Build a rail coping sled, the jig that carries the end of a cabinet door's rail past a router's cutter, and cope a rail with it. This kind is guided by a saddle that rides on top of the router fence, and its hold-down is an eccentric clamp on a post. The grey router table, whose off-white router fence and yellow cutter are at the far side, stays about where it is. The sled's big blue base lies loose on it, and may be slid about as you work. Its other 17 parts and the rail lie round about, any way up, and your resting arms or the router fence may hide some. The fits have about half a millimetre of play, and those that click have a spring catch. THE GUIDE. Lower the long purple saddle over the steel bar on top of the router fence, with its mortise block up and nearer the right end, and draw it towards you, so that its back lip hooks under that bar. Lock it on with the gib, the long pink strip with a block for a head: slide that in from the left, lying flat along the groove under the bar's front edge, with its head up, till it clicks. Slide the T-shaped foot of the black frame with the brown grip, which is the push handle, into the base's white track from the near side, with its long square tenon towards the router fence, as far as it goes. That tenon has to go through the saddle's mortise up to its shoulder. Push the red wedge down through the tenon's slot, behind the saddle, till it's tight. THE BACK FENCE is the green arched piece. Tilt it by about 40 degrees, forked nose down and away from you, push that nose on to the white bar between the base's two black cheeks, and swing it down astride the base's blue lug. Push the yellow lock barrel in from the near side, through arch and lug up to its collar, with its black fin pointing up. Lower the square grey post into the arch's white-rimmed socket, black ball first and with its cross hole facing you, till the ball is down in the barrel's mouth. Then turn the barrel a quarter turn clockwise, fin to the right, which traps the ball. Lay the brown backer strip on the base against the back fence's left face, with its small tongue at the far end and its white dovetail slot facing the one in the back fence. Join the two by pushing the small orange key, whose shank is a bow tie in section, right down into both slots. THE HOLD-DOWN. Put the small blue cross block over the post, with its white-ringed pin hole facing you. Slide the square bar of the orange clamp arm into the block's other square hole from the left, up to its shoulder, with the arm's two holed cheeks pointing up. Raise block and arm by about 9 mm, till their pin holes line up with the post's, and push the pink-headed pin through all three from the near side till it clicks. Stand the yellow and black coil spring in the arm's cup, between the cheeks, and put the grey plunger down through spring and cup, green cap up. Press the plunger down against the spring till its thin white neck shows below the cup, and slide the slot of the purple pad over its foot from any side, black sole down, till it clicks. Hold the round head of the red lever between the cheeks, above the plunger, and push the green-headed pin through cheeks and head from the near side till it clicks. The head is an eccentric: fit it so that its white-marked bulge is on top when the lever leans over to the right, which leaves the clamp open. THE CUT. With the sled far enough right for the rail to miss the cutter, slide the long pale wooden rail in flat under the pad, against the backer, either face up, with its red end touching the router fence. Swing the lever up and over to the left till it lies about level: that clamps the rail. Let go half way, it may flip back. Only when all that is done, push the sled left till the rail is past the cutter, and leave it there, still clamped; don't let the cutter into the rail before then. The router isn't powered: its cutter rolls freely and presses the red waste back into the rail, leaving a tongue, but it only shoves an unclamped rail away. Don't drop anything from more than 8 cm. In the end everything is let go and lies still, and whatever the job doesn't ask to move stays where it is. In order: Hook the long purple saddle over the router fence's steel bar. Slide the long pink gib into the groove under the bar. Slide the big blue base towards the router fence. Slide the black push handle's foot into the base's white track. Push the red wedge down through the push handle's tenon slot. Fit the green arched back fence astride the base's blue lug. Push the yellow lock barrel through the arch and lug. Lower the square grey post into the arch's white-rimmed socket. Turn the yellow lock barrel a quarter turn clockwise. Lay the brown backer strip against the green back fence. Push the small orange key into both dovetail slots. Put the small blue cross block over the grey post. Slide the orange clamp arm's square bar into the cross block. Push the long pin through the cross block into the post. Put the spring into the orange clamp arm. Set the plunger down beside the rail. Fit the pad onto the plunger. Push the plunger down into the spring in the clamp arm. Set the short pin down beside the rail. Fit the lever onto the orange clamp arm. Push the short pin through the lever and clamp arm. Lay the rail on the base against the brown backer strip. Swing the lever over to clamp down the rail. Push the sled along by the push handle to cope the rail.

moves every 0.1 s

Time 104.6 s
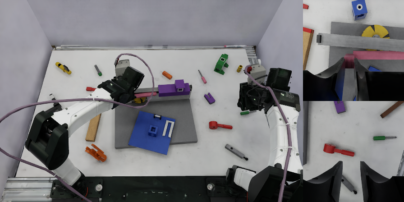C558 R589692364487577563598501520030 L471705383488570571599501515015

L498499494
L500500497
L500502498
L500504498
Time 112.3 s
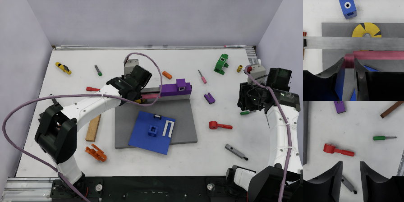C558 R589692364487577563598501520030 L477707385490572569600506508016

L504495506503502493490
L501494506503502494490
L496492505503501495490
L492491505503500496490
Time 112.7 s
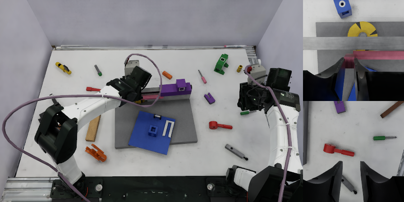C558 R589692364487577563598501520030 L479709385494572569600502506016

L490490505503500496490
L488489505503500497490
L487490505503500497490
L488489505503500498490
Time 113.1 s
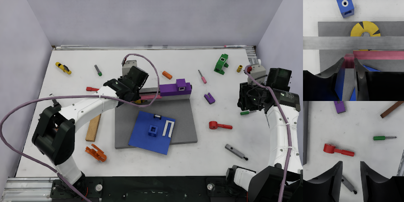C558 R589692364487577563598501520030 L477709385494573568600501507016

L488490505504500498490
L488490504504500498490
L488491504503500498490
L491490502503499498490
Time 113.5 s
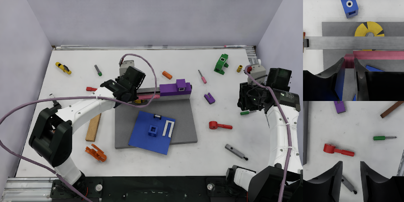C558 R589692364487577563598501520030 L475708385495572569600501507015

L494490499503498498490
L495492495502497499490
L495494495501497499490
L494495494501496500490
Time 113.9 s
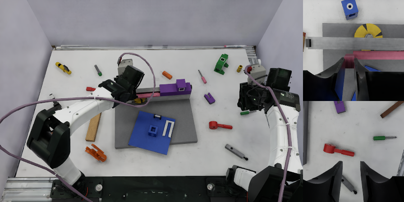C558 R589692364487577563598501520030 L474706385495571570600498509016

L493495491501495501490
L493495489500495502490
L492495488500495502490
L491496491500496501490
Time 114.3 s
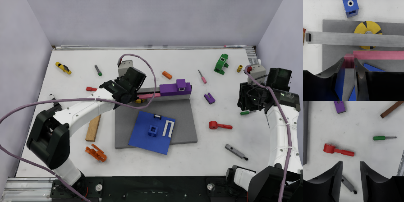C558 R589692364487577563598501520030 L475706383493571570599498511016

L491496494500497501490
L491497496500497501490
L491498496
L491498497
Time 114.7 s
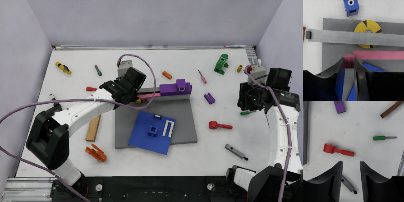C558 R589692364487577563598501520030 L475706383493571570599497513016

L491498497
L491498497
L491498497
L491498497
L491498497
L492498497
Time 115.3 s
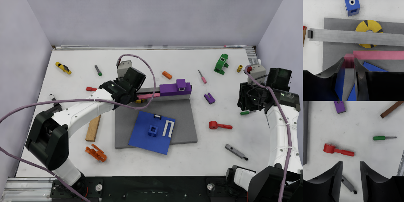C558 R589692364487577563598501520030 L474705382492571570599498513016

L494498498
L496500499
L498501500
L498501500
hold
L498501500
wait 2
L499500501500499501490
L498500501500498501490
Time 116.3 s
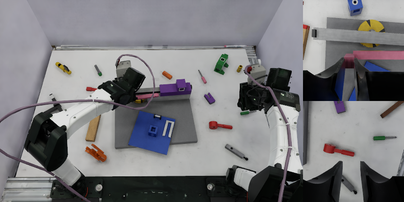C558 R589692364487577563598501520030 L473705382491571570599499514016

L498500504
L499500507
L500499509
L501499512
L501500513
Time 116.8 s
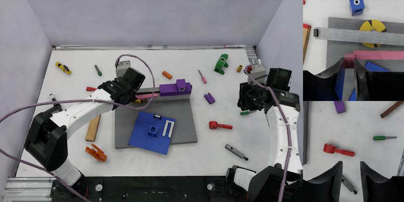C558 R589692364487577563598501520030 L473705382490571570599499515016

L501501514
L501504512
L502505511
L503505510
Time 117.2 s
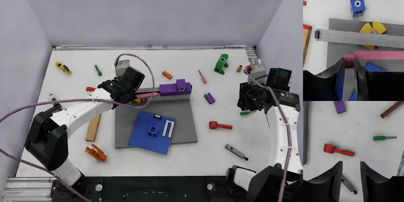C558 R589692364487577563598501520030 L472705382489571570599500516016

L503505510
L503506510
L504508510
L505506512500501500490
L505505514500502500490
L507504515500503500490
L510500516501504500490
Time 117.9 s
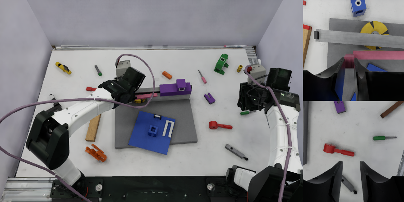C558 R589692364487577563598501520030 L472706383489571569599501515016

L513499516501505499490
L516498516501505498490
L516499514501505498490
L517500514501505498490
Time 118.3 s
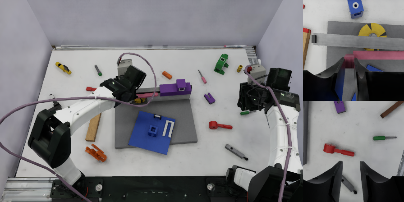C558 R589692364487577563598501520030 L473706384489571569599502513016

L519500513501505498490
L520499513501505497490
L522499513501505497490
L521499513501504497490
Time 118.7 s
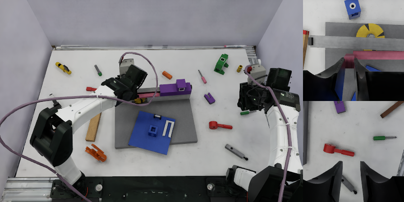C558 R589692364487577563598501520030 L475706385491572569599503511016

L521499512502503497490
L521499512502503497490
L523499512502503496490
L525499512502503496490
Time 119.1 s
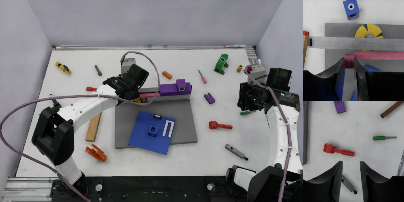C558 R589692364487577563598501520030 L475705385490572569599504510015

L528500512502503495490
L530501513502503495490
L532502513502503494490
L531502513502503493490
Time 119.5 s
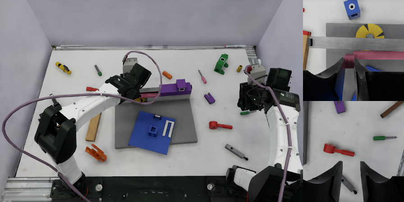C558 R589692364487577563598501520030 L476705385487572568599508510015

L531501513503503491490
L500500500500500500490
L500500500
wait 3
L499500502501501498490
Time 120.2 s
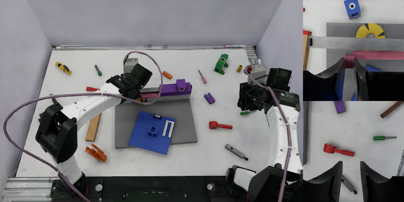C558 R589692364487577563598501520030 L476706385486572568599509510015

L496500503501501496490
L495499504502502494490
L497497507503503492490
L496495510504503491490
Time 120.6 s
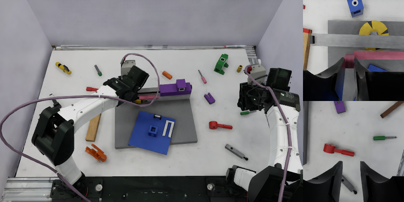C558 R589692364487577563598501520030 L473707384488572568599507510015

L497495512504503491490
L501496507503502493490
L504495503502501494490
L507494499502499495490
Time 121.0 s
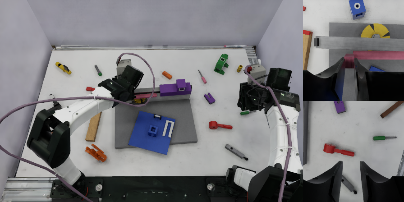C558 R589692364487577563598501520030 L472707385491571569599503510016

L506495499502500496490
L506496497501499496490
L505496496501497497490
L505496494501497498490
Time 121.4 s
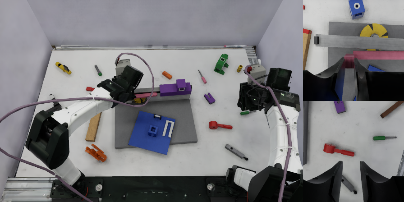C558 R589692364487577563598501520030 L472706384491571570599500512016

L504497492501497498490
L501496495500497499490
L499497497
L499498499
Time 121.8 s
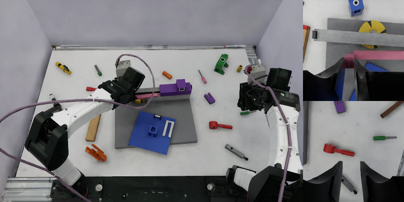C558 R589692364487577563598501520030 L473705382490571570599499514016

hold
L501498501
L501497502
L501497502
L501497502
L501497502
L501497502
L501497502
L502497502
L502497502
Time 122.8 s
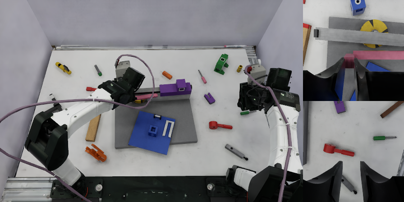C558 R589692364487577563598501520030 L472706382490572569599500515016

L502497502
L502497502
L502497502
L502497502
L502497502
L502498502
L502499501
hold
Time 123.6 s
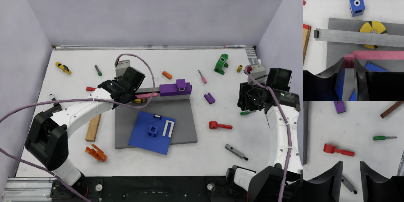C558 R589692364487577563598501520030 L473705382490571569599499515016

hold
L501501502
L501501503500498500490
L501501505
L500502506
L500506506
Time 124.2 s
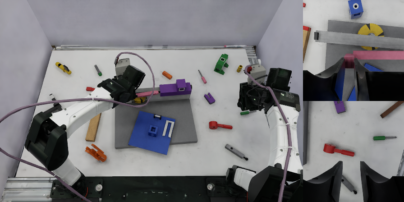C558 R589692364487577563598501520030 L473703383490570570599498516016

L499508506
L501509506
L501509506
L501509506
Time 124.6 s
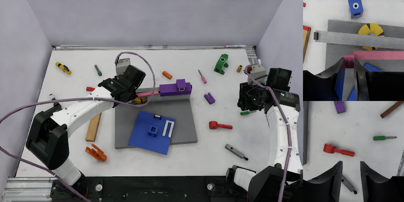C558 R589692364487577563598501520030 L473703383490571570599499516016

L501510506
L501509505
L501509505
L501509505
L501509505
L501510505
L501510505
L501511505
L501510505
L501510505
L501510505
L501510505
L501510505
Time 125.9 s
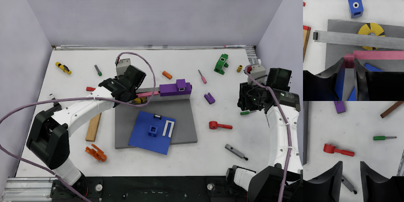C558 R589692364487577563598501520030 L473704383489571569599499516016

L500510505
L500507505
L499504504
L498502503
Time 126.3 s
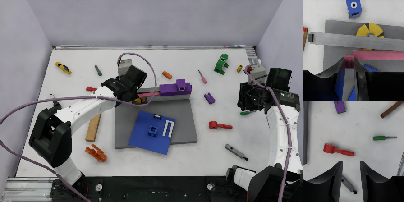C558 R589692364487577563598501520030 L474706384490571569599500515015

L497502501
L496502501
L496502501
L496502501
L497502501
L496502501
L497501500
L497501500
L497502500
L497502500
L497502500
L497502500
L497501500
L497501500
L497502500
L498501502
L499501504
L499500505501500500490
L499500506
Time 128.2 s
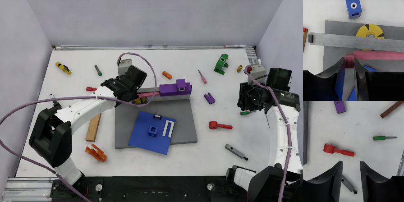C558 R589692364487577563598501520030 L474706384490571570599499515015

L500499507501501500490
L501499507
L503499507500501500490
L504500507500502499490
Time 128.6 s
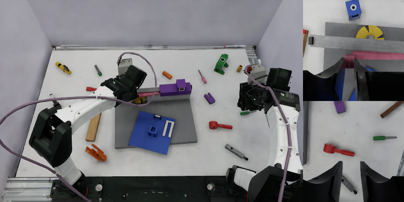C558 R589692364487577563598501520030 L474706385490571570599500514015

L506500507
L508500507500503499490
L509500507500503499490
L511500507500503499490
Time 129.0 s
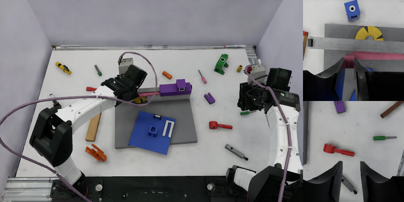C558 R589692364487577563598501520030 L475706386491570570599501512015

L512500506500503499490
L513500506500503498490
L515500505500503498490
L517500505500503498490
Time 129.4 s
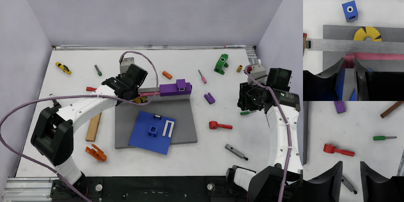C558 R589692364487577563598501520030 L476706387492571570599501511015

L518500505500503498490
L519500504
L518500503
L518500503
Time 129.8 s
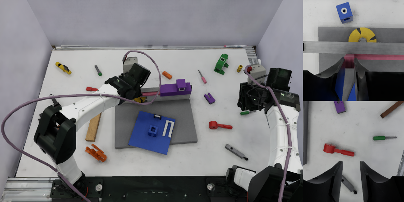C558 R589692364487577563598501520030 L479706388493570571600501509015

L517500502
L517500502
L516500502
L514500501
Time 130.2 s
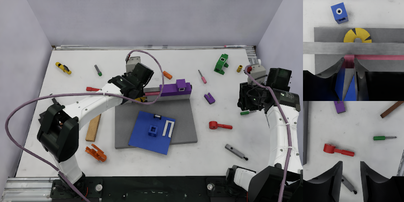C558 R589692364487577563598501520030 L481706388494570571600501508015

L511500501
L509500501
L509500501
L509500501
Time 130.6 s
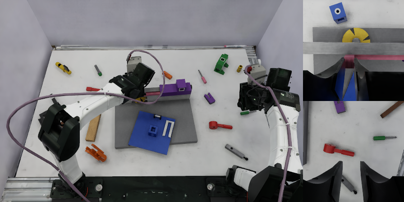C558 R589692364487577563598501520030 L482706388494571571600501508015

L508500501
L506500501
L506500501
L505500501
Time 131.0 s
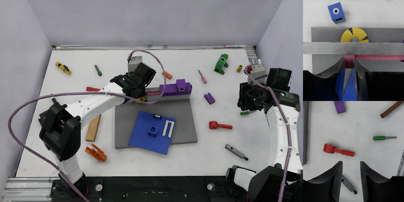C558 R589692364487577563598501520030 L483706388494571570600501508015

L504500501
L503500500
L503500500
L503500500500500499514
L503500500500500499507
L503500500500500499506
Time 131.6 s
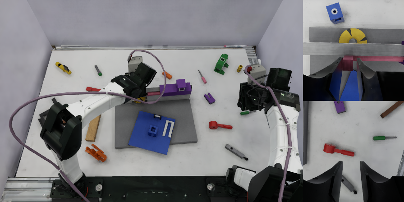C558 R589692364487577563598501520030 L484706389494571571600499509023

L501499499
L500496498
L500496498
L500496498
L503496498
L506496498
L507496498
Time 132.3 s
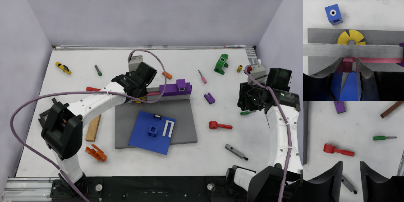C558 R589692364487577563598501520030 L485706390494570571600498510022

L506499498
L507502497
L506502496
L505502495498501503500
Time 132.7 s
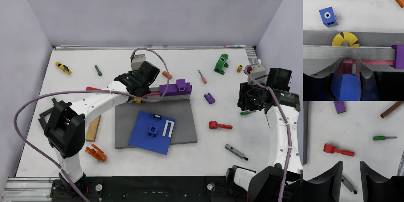C558 R589692364487577563598501520030 L488705391495569572599497510022

L504502494498501503500
L504502494498501503500
L506503494498501503500
L506503494498501503500
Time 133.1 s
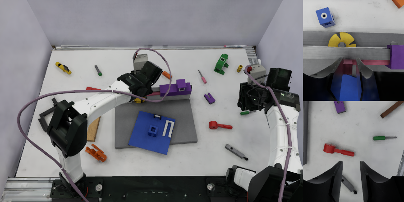C558 R589692364487577563598501520030 L490705391495569572600497509022

L505503494497501503500
L505503494497501503500
L505503494497501503500
L504503493497501503500
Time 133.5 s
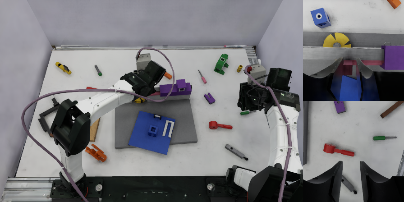C558 R589692364487577563598501520030 L493705391496569573600497509022

L504504493497501503500
L504503493497500504500
L503504493497500504500
L504504493497500504500
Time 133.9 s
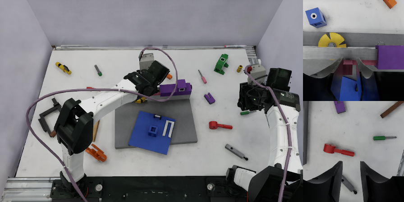C558 R589692364487577563598501520030 L496705392496569572600496509022

L503504493497501504500
L502503494497500504500
L502503494497501504500
L502503493497500504500
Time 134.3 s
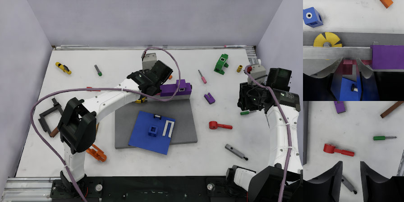C558 R589692364487577563598501520030 L498705392496569572600496509022

L501504493497500504500
L502504493498500504500
L503504493498501505500
L502504494497501505500
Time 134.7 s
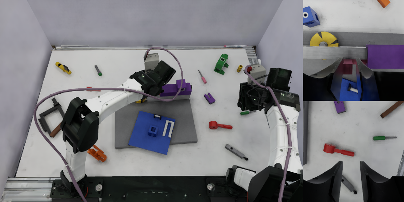C558 R589692364487577563598501520030 L501705392496569573600496509022

L503503494497501504500
L502503494497500504500
L501504493497500504500
L502504493497500505500
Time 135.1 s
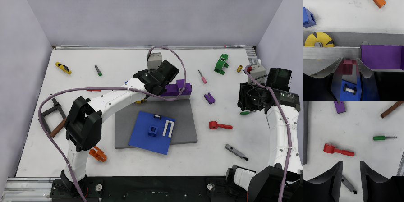C558 R589692364487577563598501520030 L504704392496569572599496509022

L502504493497500505500
L501504493497500505500
L498504493498501505500
L496504493498501504500
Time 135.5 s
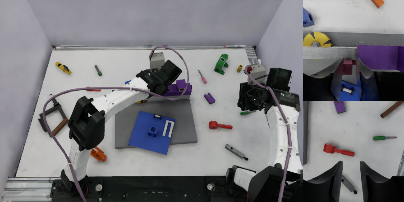C558 R589692364487577563598501520030 L505705392495569572599497510022

L496504493498501504500
L496504493497501504500
L496504493497501504500
L496504493497501504500
L496504493498501504500
L496504493498501504500
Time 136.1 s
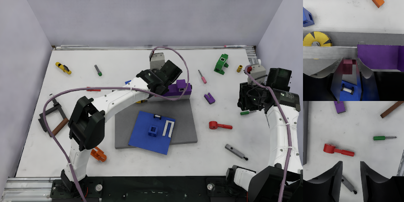C558 R589692364487577563598501520030 L505705392495569572599497510022

L496503493498501503500
L496503494498501503500
L496504494498501503500
L496504494498501503500
L496504494498501503500
L496504494498501503500
L496504494498501503500
L496504494498501503500
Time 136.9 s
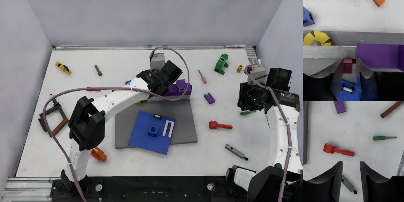C558 R589692364487577563598501520030 L505705392495569572600498509022

L496503495498501503500
L496503496
L496502498
L496502499
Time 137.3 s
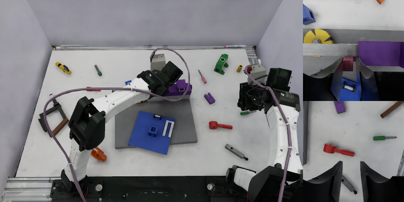C558 R589692364487577563598501520030 L505705391494570571600499509022

L497501499
L497501499
L497501500
L497501500
L497501500
L500500500
L503500500500500500500
L506499500500501499500
L509497501501501498500
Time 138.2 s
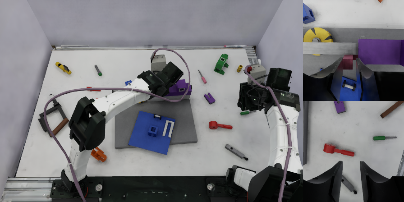C558 R589692364487577563598501520030 L505705390494570571600500508022

L509497502501501497500
L511496503501501496500
L514494503501501495500
L516494503501502494500
